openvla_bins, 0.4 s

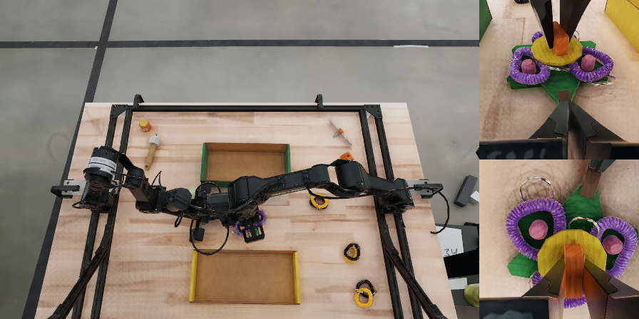R 27 179 1025, 4 40 92, -23 -89 40, 12. L -56 186 1043, 89 28 35, -11 90 -41, 0. Camera 1047, -1 -41 -91

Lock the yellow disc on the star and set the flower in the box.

128 128 128 128 106 78 0 128 128 128 128 128 128 0
